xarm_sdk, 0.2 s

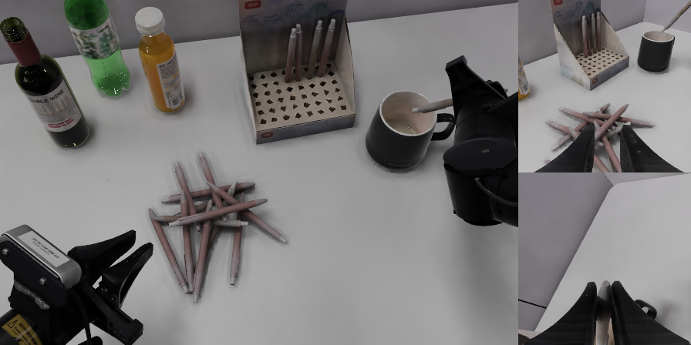R 372 -290 194, 76 -47 -45, -65 -47 -60, 9. L 238 144 170, 68 -66 -32, -70 -72 0, 18. Camera 13 38 697, 49 -7 -87, -13 -99 0
right.set_servo_cartesian([372.2, -290.3, 193.7, -126.6, -41.3, -95.6])
right.set_gripper_position(79)
left.set_servo_cartesian([237.9, 143.7, 170.1, -179.9, -71.3, -44.3])
left.set_gripper_position(153)

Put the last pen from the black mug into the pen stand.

right.set_servo_cartesian([364.4, -300.3, 198.5, -127.9, -43.5, -95.2])
right.set_gripper_position(0)
left.set_servo_cartesian([238.2, 143.9, 170.1, -179.9, -71.3, -44.4])
left.set_gripper_position(149)
